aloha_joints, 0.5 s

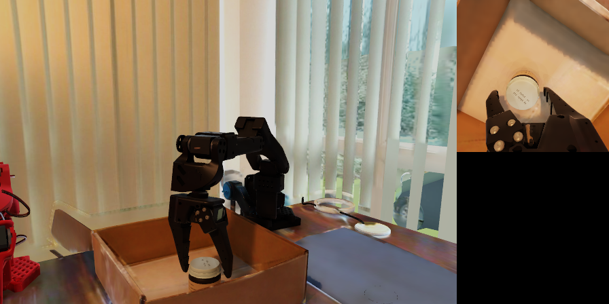R joints 56 47 -50 83 94, 166 -241 42, 9 -14 -99, -83 -56 0, 53. Camera 587 -427 265, -87 47 -16, 48 88 1
[0.986, 0.825, -0.875, 1.446, 1.635, 0.46]

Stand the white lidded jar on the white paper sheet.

[0.982, 0.852, -0.833, 1.389, 1.640, 0.46]
